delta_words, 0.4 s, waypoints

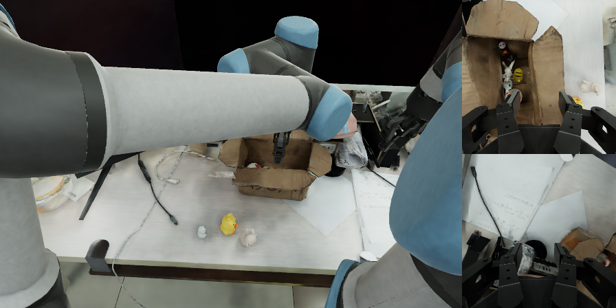R 375 479 540, -15 98 14, -93 -9 -35, 42. L 117 512 550, 0 100 0, -23 0 -97, 50. Camera 720, 0 69 72, 100 0 0

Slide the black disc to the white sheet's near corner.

R left 2 down 14 away 5 cw 5 tipleft 4 open 1 L left 1 down 24 near 2 ccw 1
